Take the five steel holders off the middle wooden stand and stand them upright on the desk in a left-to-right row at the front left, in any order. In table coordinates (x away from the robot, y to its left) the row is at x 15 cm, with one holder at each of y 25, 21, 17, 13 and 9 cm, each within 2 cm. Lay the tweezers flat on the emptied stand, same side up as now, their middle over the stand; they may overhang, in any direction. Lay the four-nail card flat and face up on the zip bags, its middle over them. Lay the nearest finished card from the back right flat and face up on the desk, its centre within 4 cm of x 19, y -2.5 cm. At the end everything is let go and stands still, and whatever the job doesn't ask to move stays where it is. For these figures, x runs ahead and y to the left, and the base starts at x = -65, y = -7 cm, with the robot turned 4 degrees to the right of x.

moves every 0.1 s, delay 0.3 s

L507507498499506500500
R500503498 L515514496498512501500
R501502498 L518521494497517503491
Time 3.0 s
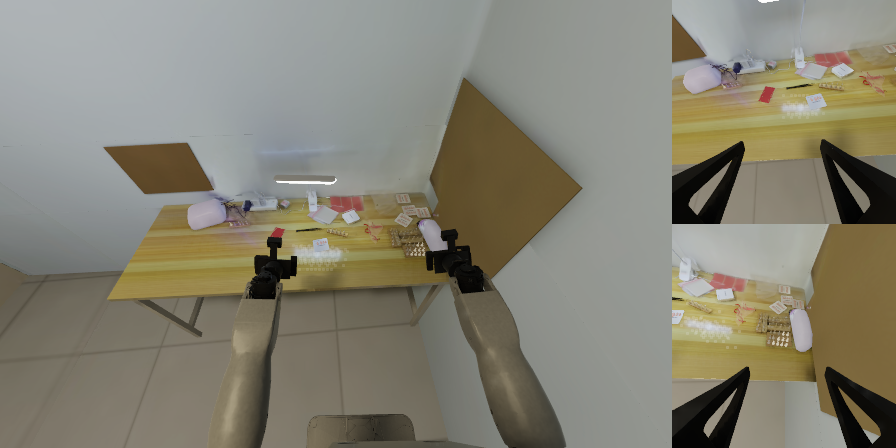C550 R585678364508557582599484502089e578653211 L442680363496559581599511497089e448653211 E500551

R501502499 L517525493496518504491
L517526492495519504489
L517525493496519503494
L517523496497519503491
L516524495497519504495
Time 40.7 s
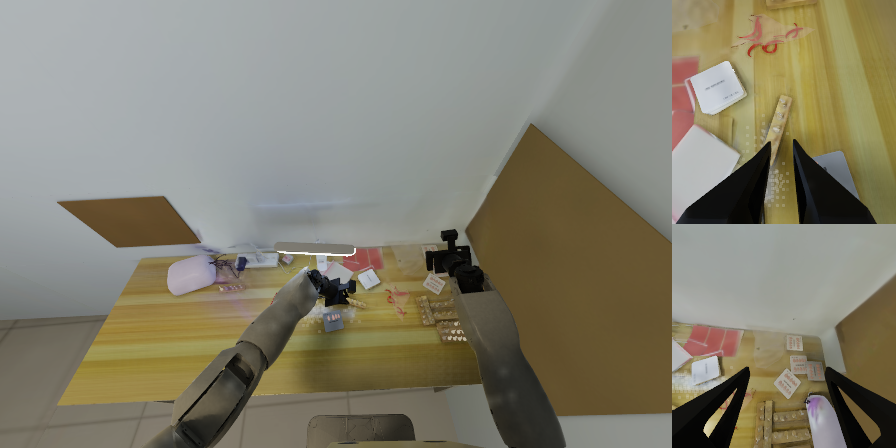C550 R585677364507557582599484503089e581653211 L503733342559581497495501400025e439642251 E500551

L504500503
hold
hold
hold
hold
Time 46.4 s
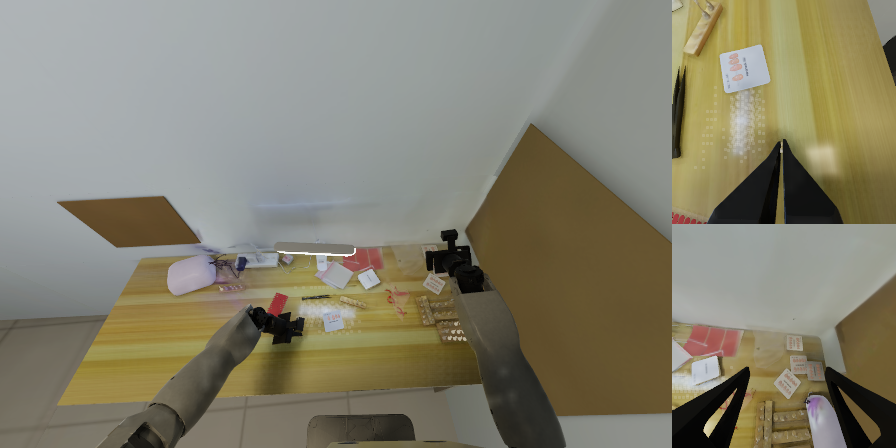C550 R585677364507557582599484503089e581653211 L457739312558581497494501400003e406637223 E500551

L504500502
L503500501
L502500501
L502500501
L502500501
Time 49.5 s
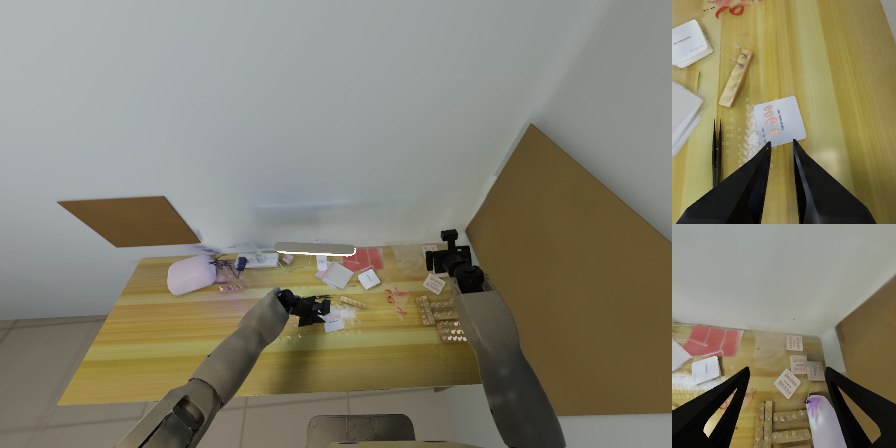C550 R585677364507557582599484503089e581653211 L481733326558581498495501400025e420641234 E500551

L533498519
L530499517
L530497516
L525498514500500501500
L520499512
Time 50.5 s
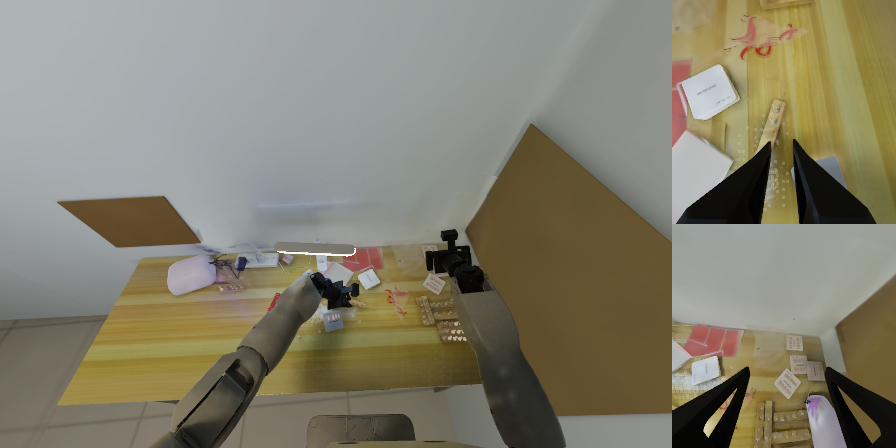C550 R585677364507557582599484503089e581653211 L506733340558581497494501400025e439643249 E500551

L507500504
L507500504
L507500504
L505500503
L503500501
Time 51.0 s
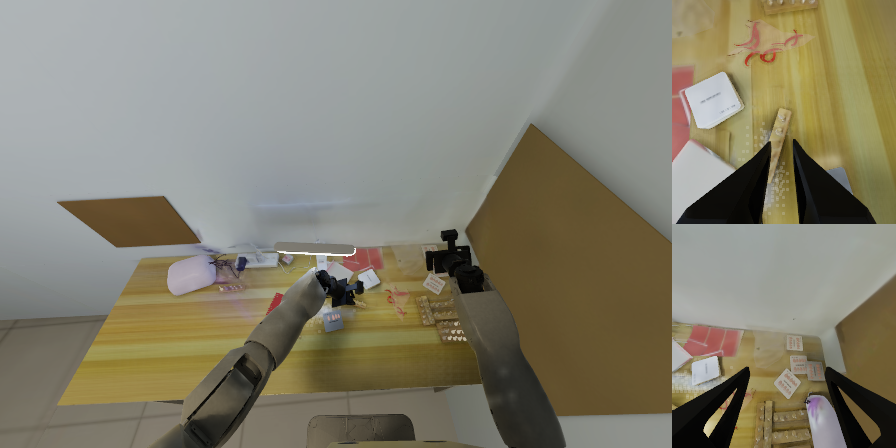C550 R585677364507557582599484503089e581653211 L510733342558582497494501400025e443642251 E500551

hold
hold
hold
L503506500
L505512500
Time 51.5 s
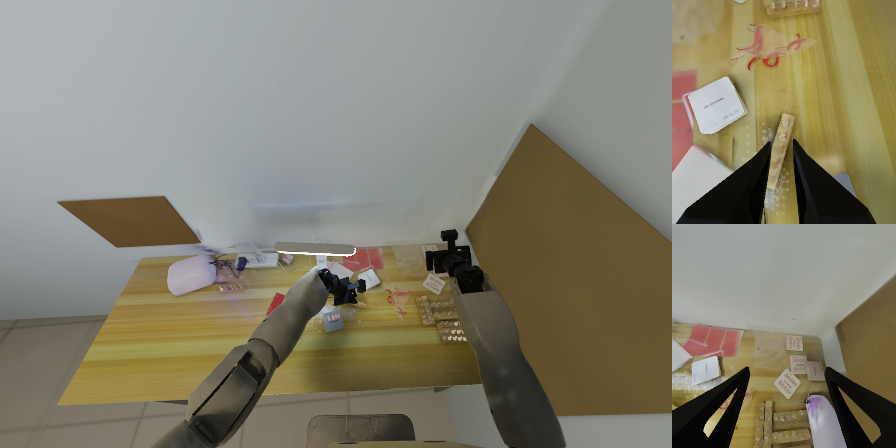C550 R585677364507557582599484503089e581653211 L511733343558581497494501400025e445642253 E500551

L509513499
L511509499
L509506500
L504503501500501499474
L502500502500501500474
L500499502500500500486
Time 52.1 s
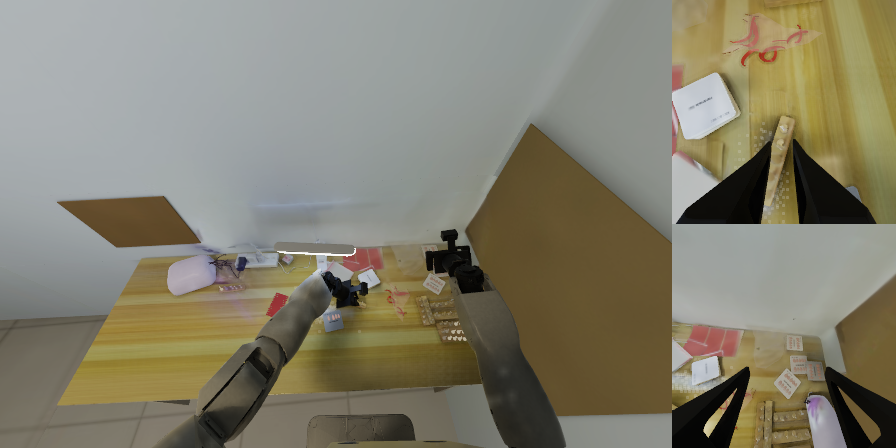C550 R585677364507557582599484503089e581653211 L514738343557582497495500400025e449642254 E500551

hold
hold
hold
L497494499
L493488498
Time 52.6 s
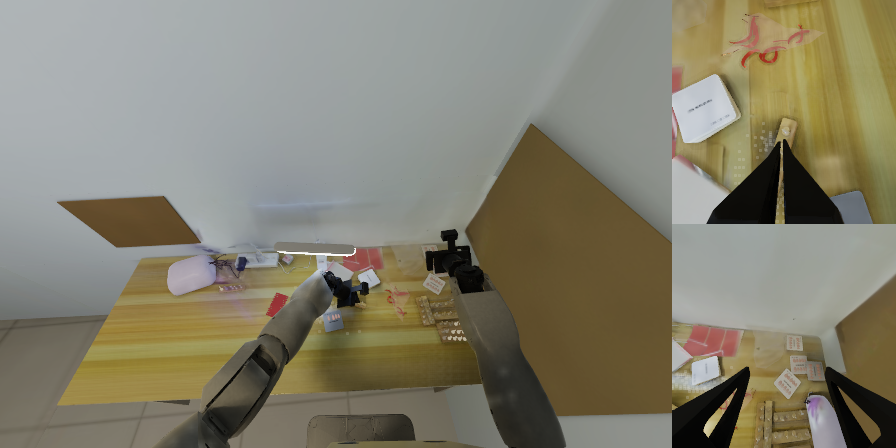C550 R585677364507557582599484503089e581653211 L514739343557582497494500400003e450642255 E500551

L495489499
L492496501
L494502498
L497501498
L498501499
L497500500
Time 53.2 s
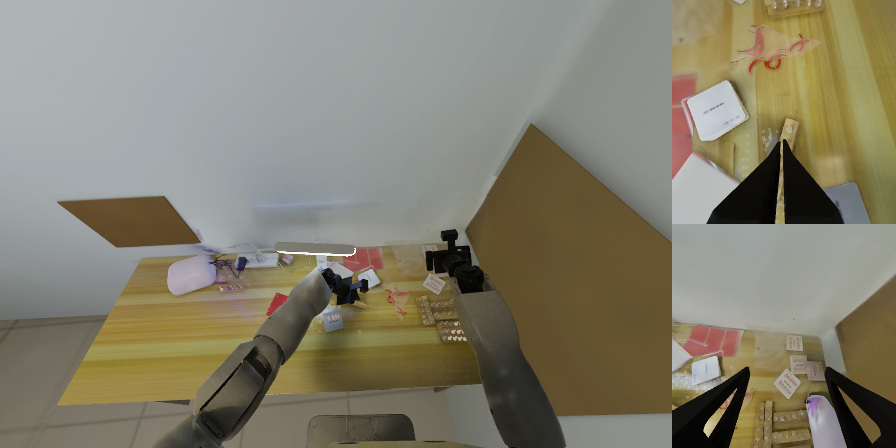C550 R585677364507557582599484503089e581653211 L514734344558582498494502400003e447642254 E500551

hold
hold
L493500495
L486500490
L474502483
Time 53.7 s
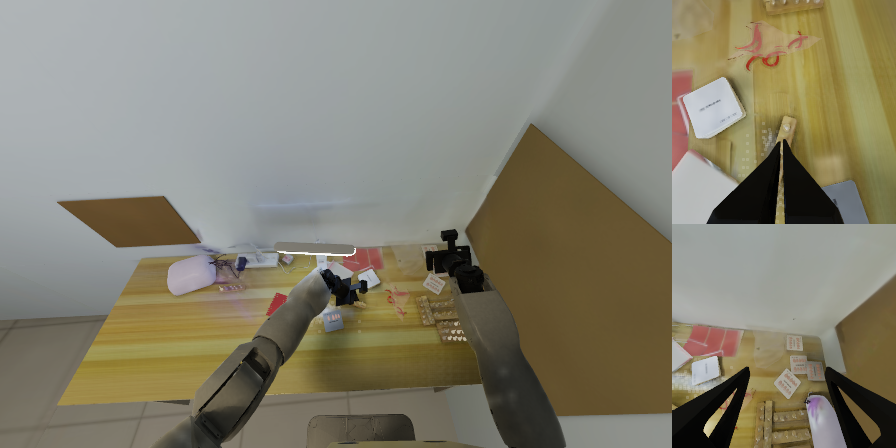C550 R585677364507557582599484503089e581653211 L513735344558582497494501400003e446642253 E500551

L465503479
L470503482
L471503482
L471502480
L476499483
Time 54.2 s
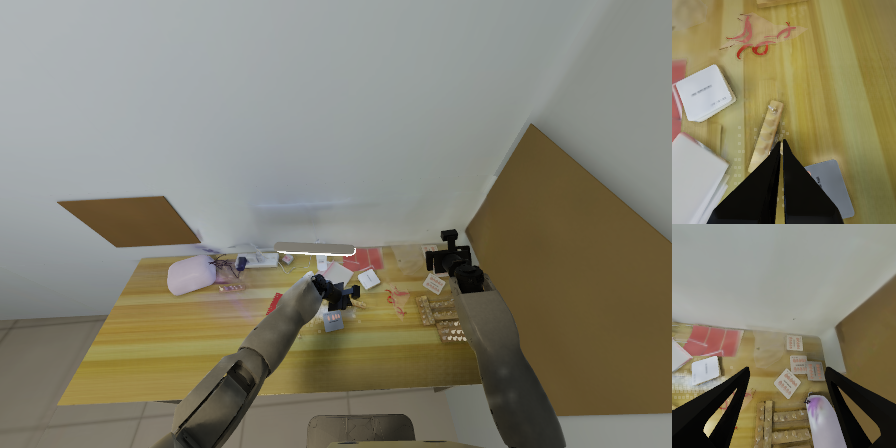C550 R585677364507557582599484503089e581653211 L504735338558582497494501400003e438643247 E500551

L471502481
L468502480
L473500482
L471502481
L470501480
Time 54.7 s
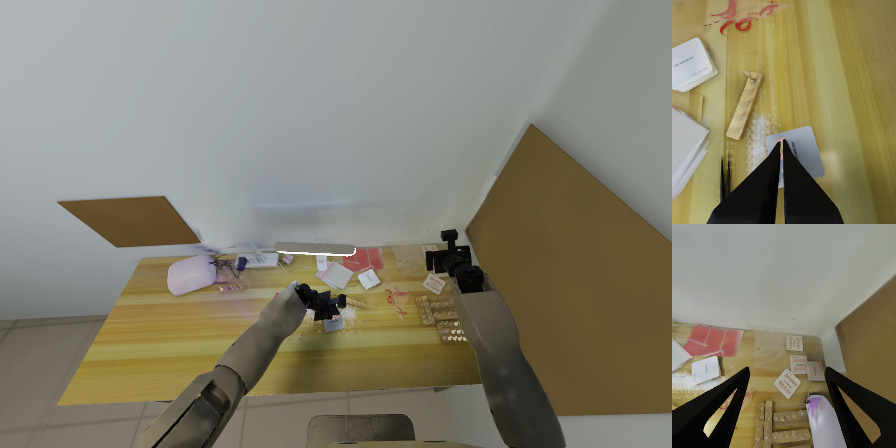C550 R585677364507557582599484503089e581653211 L492735329558582498494501400003e427643239 E500551

L474500482
L472502482
L476501484
L479500485
L482501488
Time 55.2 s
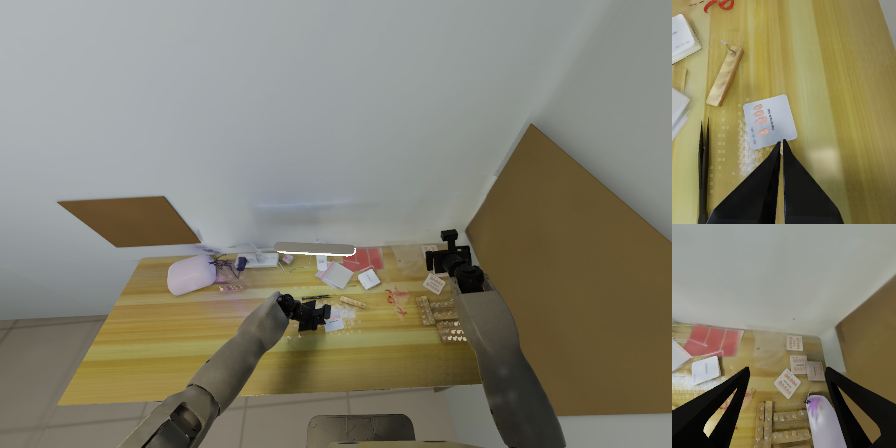C550 R585677364507557582599484503089e581653211 L479735321557582497494501400003e417641230 E500551

L487504491
L491505494
L493506495
L493506496
L491506496
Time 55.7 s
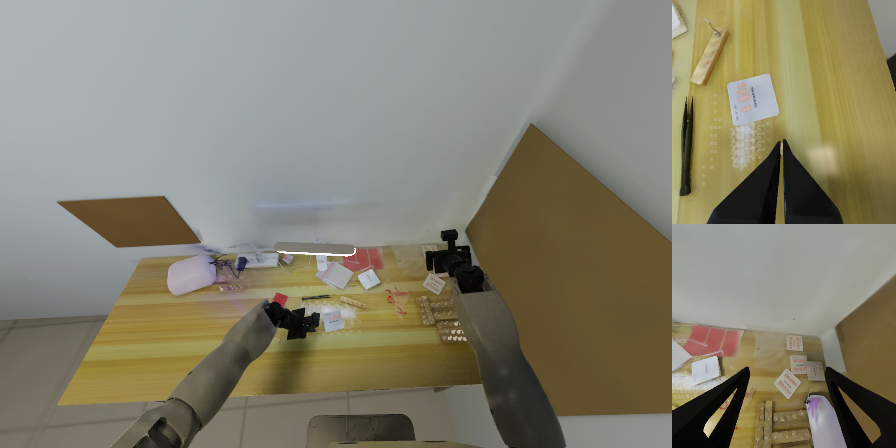C550 R585677364507557582599484503089e581653211 L470736315557582497494500400003e411640225 E500551

L493505497
L496506499
L498507500
L500506500
L501503500
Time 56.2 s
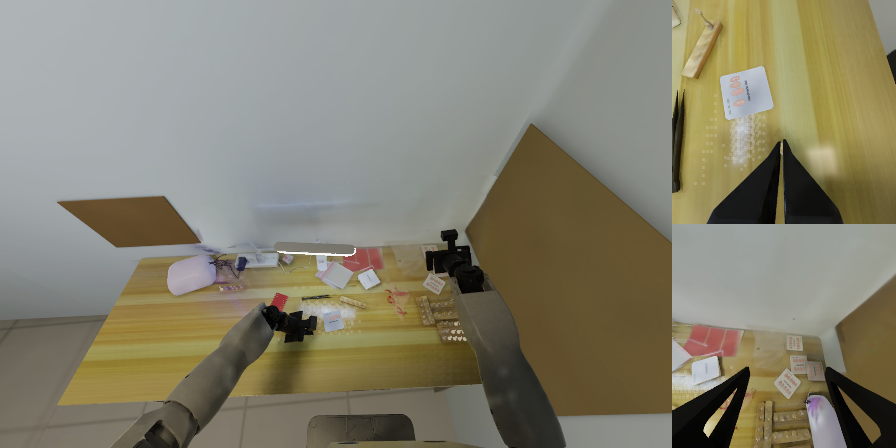C550 R585677364507557582599484503089e581653211 L468738313557582497494501400003e411639224 E500551

L502501501
L503501501
L502501501
hold
hold
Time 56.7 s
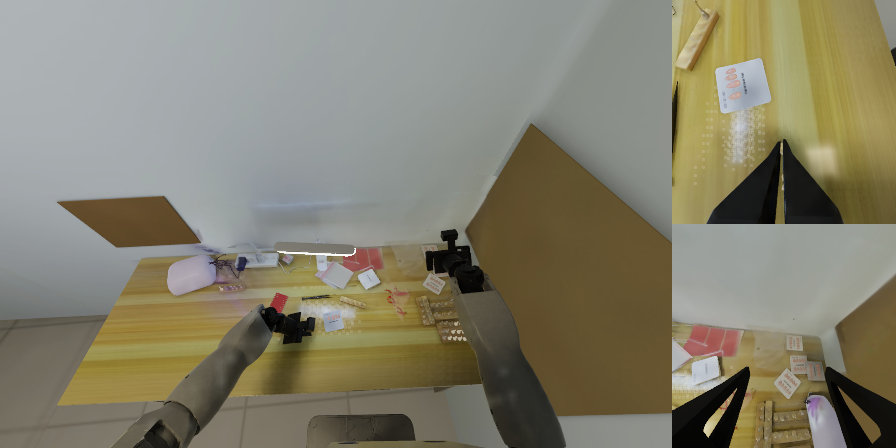C550 R585677364507557582599484503089e581653211 L466740312557582497494500400003e411640224 E500551

hold
hold
L500500500500500500524
L500500499500500500524
L500500500500500500519
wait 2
